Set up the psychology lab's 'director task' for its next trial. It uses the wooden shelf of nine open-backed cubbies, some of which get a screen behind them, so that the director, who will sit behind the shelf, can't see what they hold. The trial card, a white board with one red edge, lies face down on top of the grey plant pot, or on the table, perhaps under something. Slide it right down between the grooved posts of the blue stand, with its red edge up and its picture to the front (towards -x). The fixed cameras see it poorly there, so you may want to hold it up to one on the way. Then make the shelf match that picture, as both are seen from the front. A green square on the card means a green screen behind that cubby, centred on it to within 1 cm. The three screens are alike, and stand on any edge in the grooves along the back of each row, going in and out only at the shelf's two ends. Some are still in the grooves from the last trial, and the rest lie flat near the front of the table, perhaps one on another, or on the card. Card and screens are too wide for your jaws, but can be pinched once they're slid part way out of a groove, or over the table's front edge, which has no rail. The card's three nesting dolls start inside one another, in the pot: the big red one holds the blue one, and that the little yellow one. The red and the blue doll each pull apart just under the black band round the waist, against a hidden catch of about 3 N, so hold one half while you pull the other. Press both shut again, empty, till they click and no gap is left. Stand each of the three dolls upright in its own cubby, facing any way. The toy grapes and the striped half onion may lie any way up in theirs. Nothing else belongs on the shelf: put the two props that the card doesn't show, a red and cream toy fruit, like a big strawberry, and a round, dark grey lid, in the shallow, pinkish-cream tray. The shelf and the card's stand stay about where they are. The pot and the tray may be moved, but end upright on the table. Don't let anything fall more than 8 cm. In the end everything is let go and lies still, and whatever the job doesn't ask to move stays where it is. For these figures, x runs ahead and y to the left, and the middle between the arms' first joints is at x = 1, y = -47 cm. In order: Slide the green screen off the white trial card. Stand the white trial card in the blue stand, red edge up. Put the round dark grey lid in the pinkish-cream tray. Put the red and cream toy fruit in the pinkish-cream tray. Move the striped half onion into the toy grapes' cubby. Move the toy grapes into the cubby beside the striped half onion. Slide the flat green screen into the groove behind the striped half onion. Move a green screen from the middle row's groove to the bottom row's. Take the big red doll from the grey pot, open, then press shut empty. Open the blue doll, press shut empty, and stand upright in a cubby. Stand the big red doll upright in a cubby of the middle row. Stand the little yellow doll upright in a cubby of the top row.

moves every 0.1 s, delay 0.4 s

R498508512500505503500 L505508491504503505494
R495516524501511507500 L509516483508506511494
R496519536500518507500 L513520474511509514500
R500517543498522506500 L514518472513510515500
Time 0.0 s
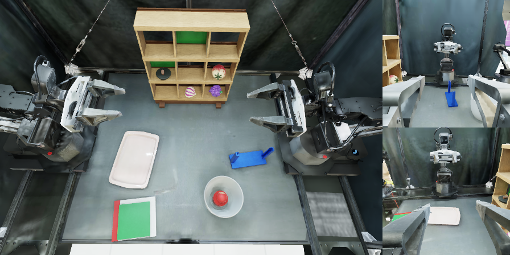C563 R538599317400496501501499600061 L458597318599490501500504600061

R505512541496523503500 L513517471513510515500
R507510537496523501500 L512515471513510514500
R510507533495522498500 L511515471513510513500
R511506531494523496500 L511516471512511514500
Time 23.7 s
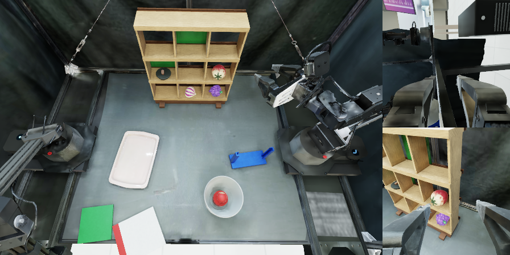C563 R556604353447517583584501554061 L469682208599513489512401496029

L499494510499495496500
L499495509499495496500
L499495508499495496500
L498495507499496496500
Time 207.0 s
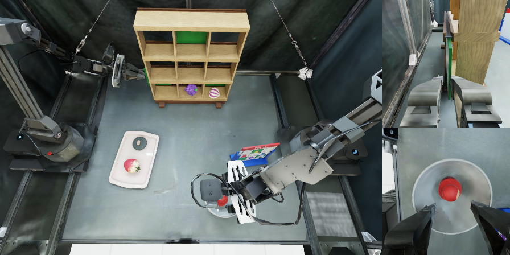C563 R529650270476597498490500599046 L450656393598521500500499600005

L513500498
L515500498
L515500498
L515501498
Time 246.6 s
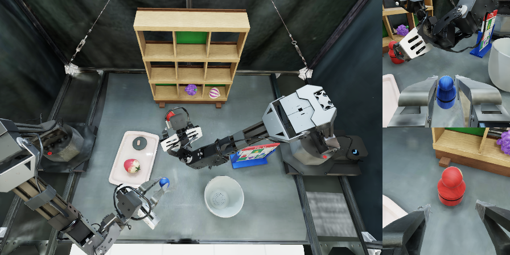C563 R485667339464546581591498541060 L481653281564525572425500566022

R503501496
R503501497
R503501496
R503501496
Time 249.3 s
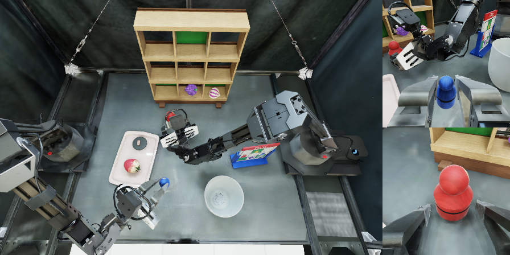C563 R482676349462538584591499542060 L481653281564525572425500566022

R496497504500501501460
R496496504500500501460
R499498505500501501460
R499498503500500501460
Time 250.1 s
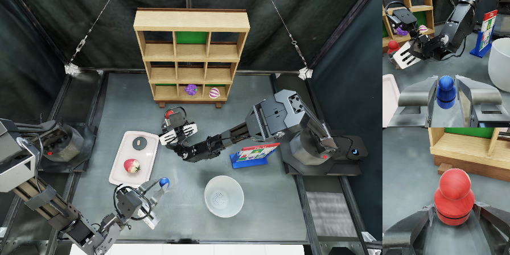C563 R481676351462538584591500541049 L481653281564525572425500566022

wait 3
R500486499
R500474500
R498456503500503500490
R497448505500506501490
R492442513500513501490
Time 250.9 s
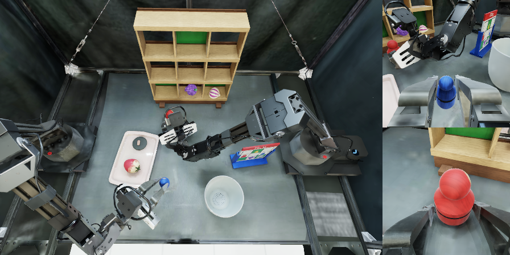C563 R480675351462537584591500541049 L481653281564525572425500566022

R488439519500519502490
R489437523500523503490
R492442524500523502490
R496452520499520501490
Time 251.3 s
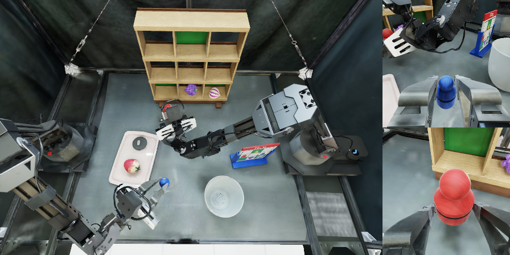C563 R479664352466537586593498538049 L481653281564525572425500566022

R498456518499518501490
R499474510499511501490
R500490504499505500490
R498498499
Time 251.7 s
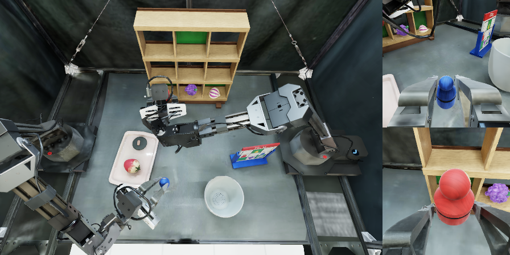C563 R475642359488536592599500514049 L481653281564525572425500566022

R498499499
R498499499
hold
R498500499
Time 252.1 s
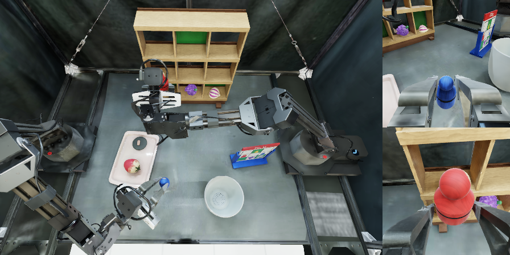C563 R475633363499537593600500500049 L481653281564525572425500566022

hold
hold
hold
hold
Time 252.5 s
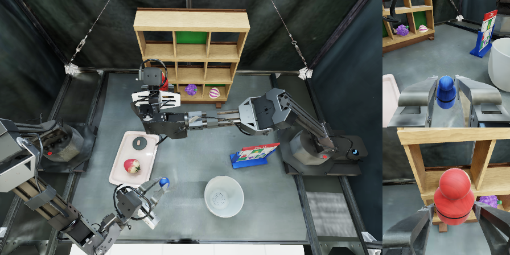C563 R475633363499537593600500501049 L481653281564525572425500566022

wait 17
R500501505
R500502511
R500503519
R502502527
R503502531
R503503531
R502503521
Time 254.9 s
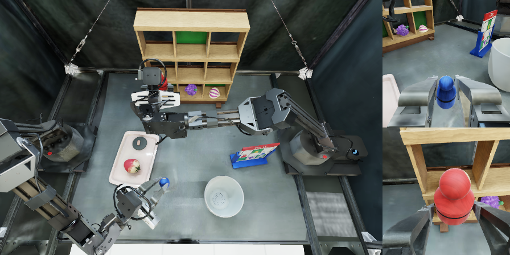C563 R474633364498537593600500502049 L481653281564525572425500566022

R501503517
R500504515
R501502516
R501503516
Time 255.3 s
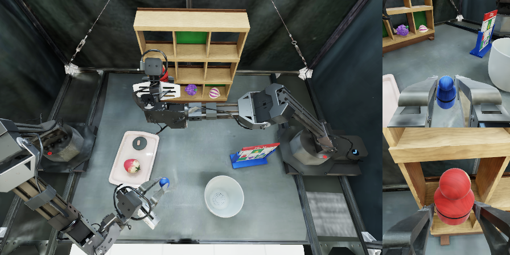C563 R474634373499537593600501501049 L481653281564525572425500566022

R502503514
R501503512
R500501509
R500504506
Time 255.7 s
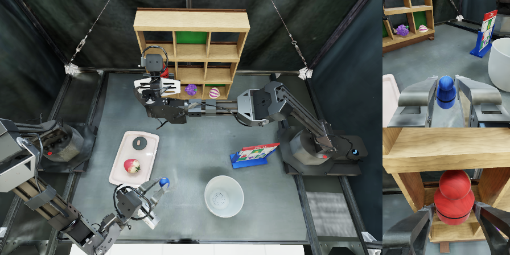C563 R474634377499537593600500501049 L481653281564525572425500566022

R500507505
R500506504
R502505504
R502504504
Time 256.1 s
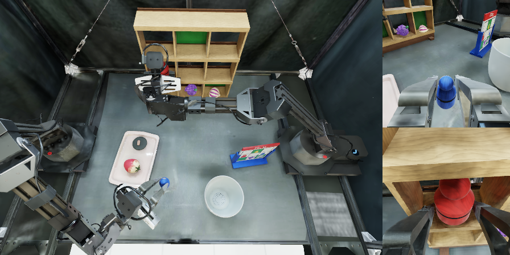C563 R474635380499537593600500501049 L481653281564525572425500566022

R502502504
R503503504
R503502504
R502502503
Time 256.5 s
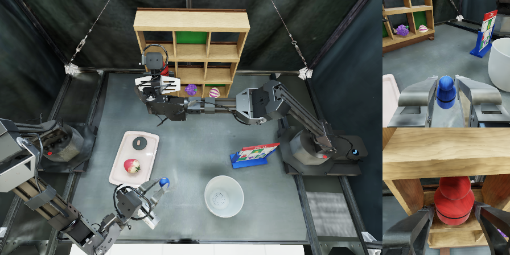C563 R474636380499537593600500502049 L481653281564525572425500566022

R501501502
R501501502
hold
R501502501
R501501501
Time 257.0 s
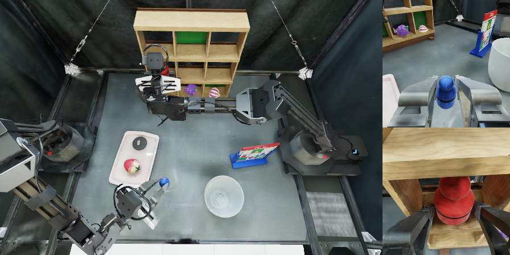C563 R474636381499537593600500501049 L481653281564525572425500566022

R501502501
R501502501
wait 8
R500500501500500500514
R500501501500500500512
R500501501500500500511
R498500498
R498499499
R498499498
R498499499
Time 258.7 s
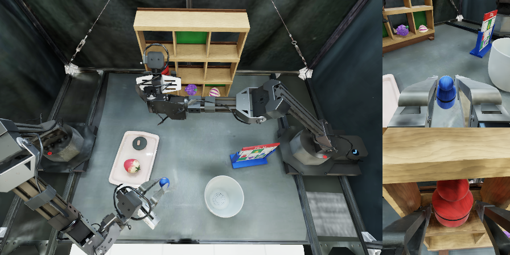C563 R475637382500538593600500500058 L481653281564525572425500566022

R498499499
R498499498
R499500498
R498499498
R498499498
R498499498
R499499498
R498499498
R499499498
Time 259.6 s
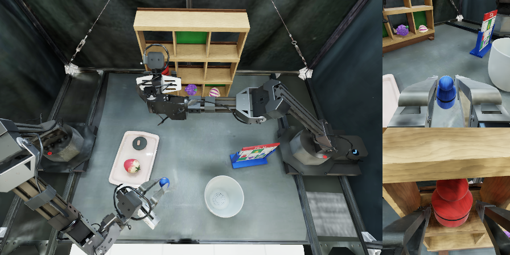C563 R475637382500537593600500500059 L481653281564525572425500566022

hold
R499499498
hold
R499500490 L510501510
R499499481 L521503521
R499499481 L520503522
R499497476 L522503528
R501494474 L523504529
R502495473 L527504533
R502495478 L521504528
R502493470 L515512522
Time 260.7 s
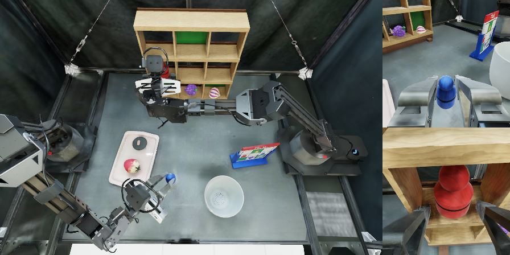C563 R474637378499537593600499502060 L487653285565525572425501567022

R502491462500500501500 L513520518
R502491461 L511522515
R495494466498492500500 L507525512
R491499474497485498500 L502527507
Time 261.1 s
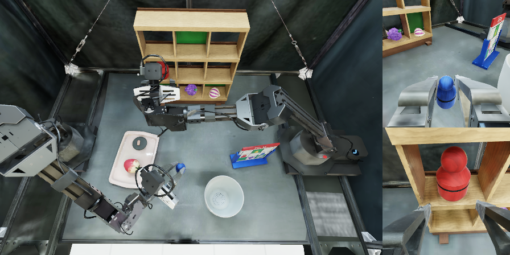C563 R474637371499537593600499502060 L495654295564525572425501566022

R488500482495481498500 L500524503
R488499486495479498500 L501518503
R489498487495478498494 L501510502
R490498486495478497494 L501505502
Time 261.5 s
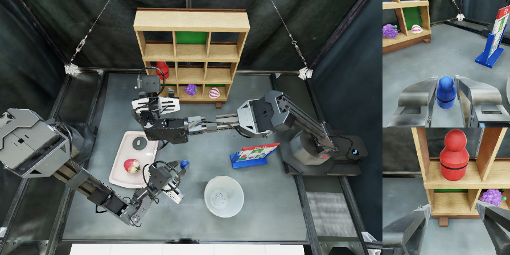C563 R473638361496537593600497505060 L498660298565525572425500567022

R492498487496478497500 L501502502
R493498488496479498500 L502503502
R495499488495479498500 L501502502
R496498491495479498500 L501501502
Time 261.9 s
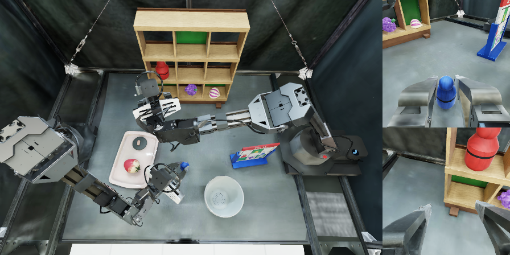C563 R468642355472543586594493534057 L498666299565525572426499567022

R499499492495479498500 L501500501
R500500491495479499500
R502501490496479499500
R503502488496479499500
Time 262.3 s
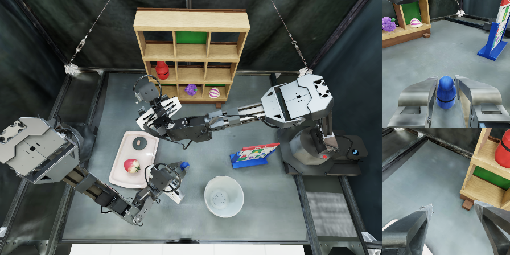C563 R464645349451550572580492560055 L498666299565525572426499567022

R505503488496479499500
R506504487496479499500
R508505485496479499500
R510505485496479500500
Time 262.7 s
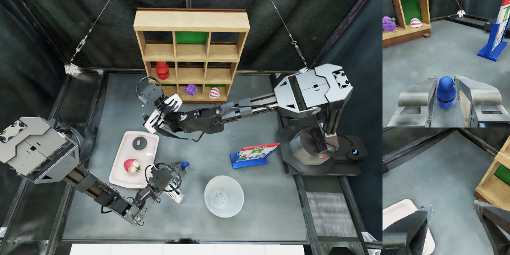C563 R463648345436555553560493580055 L498666299564525572425500567022

R512507484496479501500
R514508483496478501500
R516508482496478501500
R518508483496479502500
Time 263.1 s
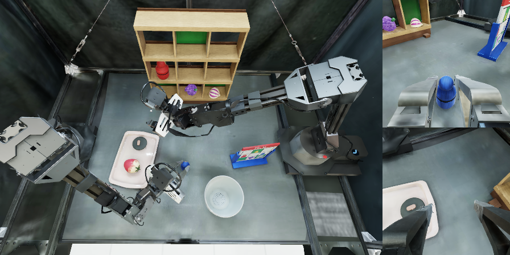C563 R465651339425559531535495593055 L498666299564525572425500567022

R519508482496480504500
R520507482494482505500
R522508481494481505500
R524508480495480506500
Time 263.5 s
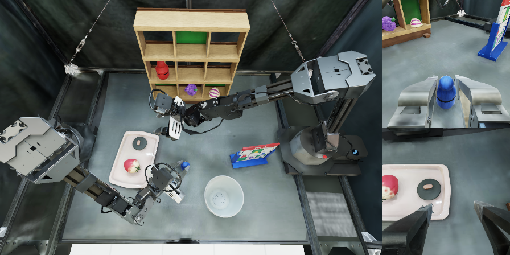C563 R469656332420560506506498600055 L498666299564525572425500567022

R527509481495480506500
R528511481495481506500
R530513480495481506500
R532517479495480506500
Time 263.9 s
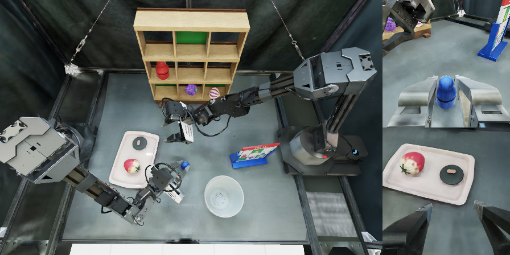C563 R476660325419556481478501598055 L498666299564525572425500567022

R535520479495481505500
R534518480496482505500
R525514486496489503500
R521514489496491502500
